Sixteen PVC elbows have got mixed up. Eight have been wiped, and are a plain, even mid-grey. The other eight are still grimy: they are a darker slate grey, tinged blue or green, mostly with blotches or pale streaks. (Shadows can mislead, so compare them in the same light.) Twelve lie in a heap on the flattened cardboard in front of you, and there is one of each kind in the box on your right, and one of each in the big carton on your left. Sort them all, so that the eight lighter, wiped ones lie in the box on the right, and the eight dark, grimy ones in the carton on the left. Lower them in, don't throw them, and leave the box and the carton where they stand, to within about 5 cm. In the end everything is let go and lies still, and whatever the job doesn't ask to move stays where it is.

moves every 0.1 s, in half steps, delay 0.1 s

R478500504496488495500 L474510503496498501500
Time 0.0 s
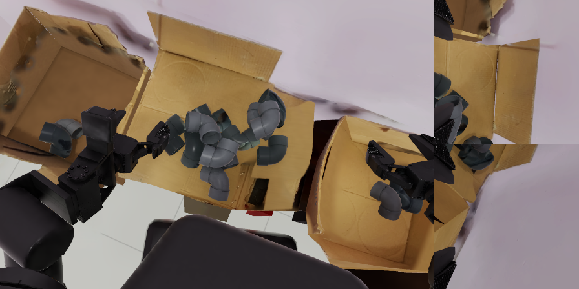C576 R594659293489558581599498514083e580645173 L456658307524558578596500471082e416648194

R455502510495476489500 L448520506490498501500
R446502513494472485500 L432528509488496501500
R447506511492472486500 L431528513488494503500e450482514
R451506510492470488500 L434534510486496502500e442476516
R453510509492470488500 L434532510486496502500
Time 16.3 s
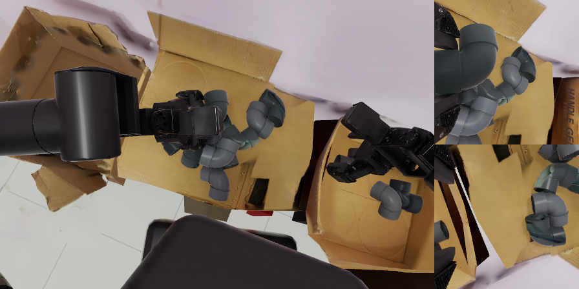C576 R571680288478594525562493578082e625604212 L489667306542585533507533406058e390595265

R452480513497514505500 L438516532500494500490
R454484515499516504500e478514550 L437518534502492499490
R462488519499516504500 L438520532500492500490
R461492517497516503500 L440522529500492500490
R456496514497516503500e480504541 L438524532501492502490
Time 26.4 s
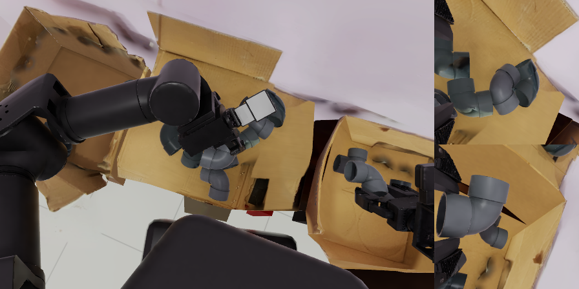C576 R597692265495587549600501508060e629570187 L508681309521589540547526416082e421616276

R510556491 L533538468
R507546494 L524532475
R506526498 L513518486
R502520499500502500490 L511516489498498501500
R502522499 L511518489e511502501
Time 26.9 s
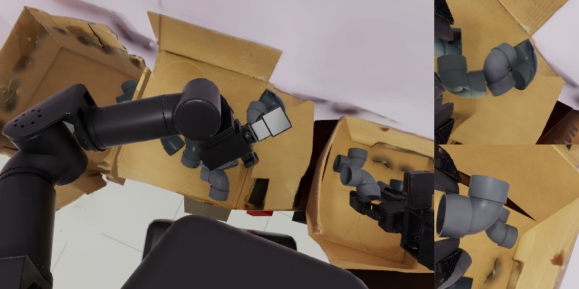C576 R599703264496587549600501507060e630577191 L515688303521590538548525416082e428620275

R501522498502502499490 L512518484e511502501
R501518498 L507514490
R501516498 L507512494
R502514499 L504512493
R502512499 L506510492
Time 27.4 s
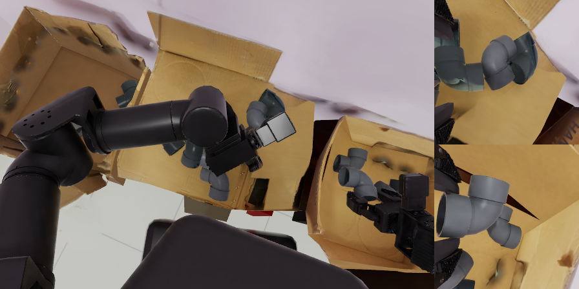C576 R600707264497587550600501506060e630580192 L517691301521590538548525416082e430621275

R499512498 L506510492
R500512500 L506512492
R498508501 L503508495
L499504496
hold
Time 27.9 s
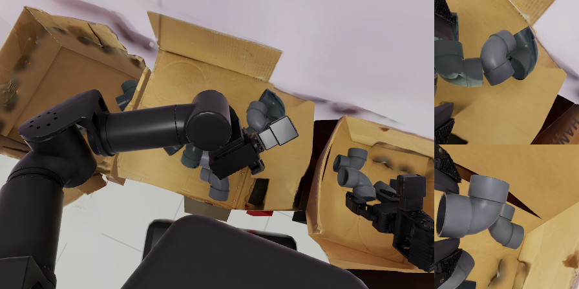C576 R600710264497587550600500506060e630583193 L519693299521590538548525416082e431623274

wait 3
R493526496 L505528509501496502500
R487552489 L510552520502494501500
R492566486 L510564522502494501500
R502566491 L509564525
R505556496 L510554520
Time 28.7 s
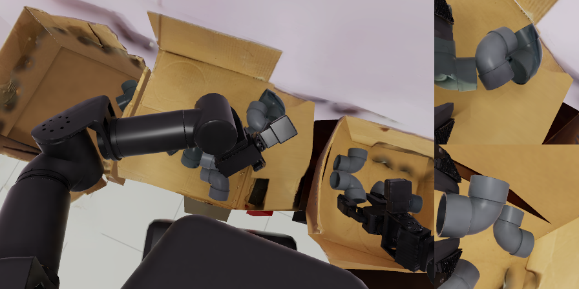C576 R597718263496586550600501506060e630590196 L520701303519589540551526418082e434625273

R503548497 L507546519
R504534499 L506534515501498502484
R502524499 L503524512501498502484
R502512499500500500514 L505512503500500500460
R502504499500500500514 L500504500500500500460
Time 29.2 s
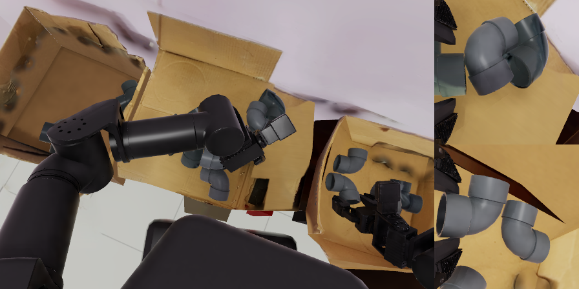C576 R598730263497586550600501506060e628598199 L522712308518590541552527419068e438626272

R502500499500500500512 L500502500500500500460
R500500500500500500506 L501500502500500500460
L501500502500500500460
L501500502500500500460
hold
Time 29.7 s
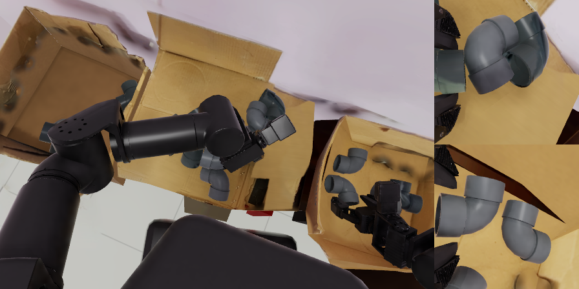C576 R598730263497586550600501506073e628598199 L522712307518590541552526419057e439626272

hold
R502480491 L501470502
R501462483 L501440502
R498444480 L509410510
R489434482 L513396515501504498490
R478424496499504502500 L503392520503506497490e493470521
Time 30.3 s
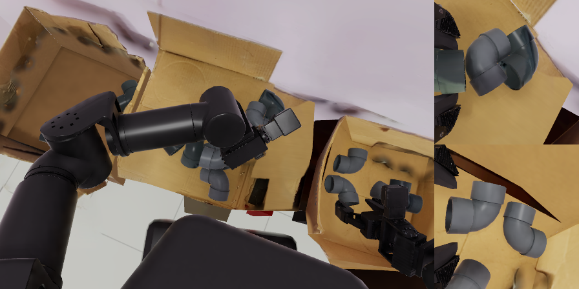C576 R598722259497587550600500505073e629591196 L523700308517590540551526418057e437623274

R471418506497506503500 L490398524e485464521
R466420512497504505508 L467434522501502498490
R469424515497504505508 L450460522501504498490
R478446512499502502507 L456482512
R474448518499502504500 L458486514
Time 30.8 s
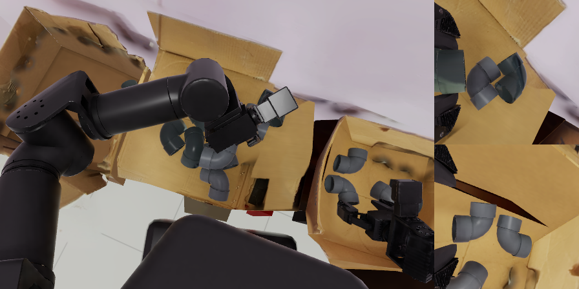C576 R592705258497589546600503501077e630579191 L517684312520590540549526417057e431616278

R468442513495506505500 L451490510500504500490e448476500
R474448520 L456492512e455472502
R468452519499502502500e500482506 L452492513
R460450519495504504500e501486510 L441496510502504499490
R455452523497502505500 L428498516
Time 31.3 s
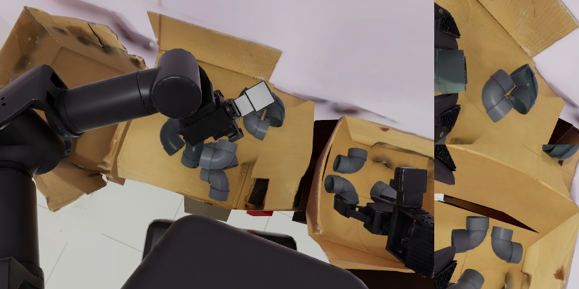C576 R584692261495590542600507496081e630574190 L504682314521589539547526416057e419611277

R455458523499502504500 L429500514502504499490
R455464523499504502500 L430502511
R453468524499504502500 L428502512500504500490e437470476
R453470524497502505500 L430504511e439468473
R453472525497502505500 L428502516502502501490
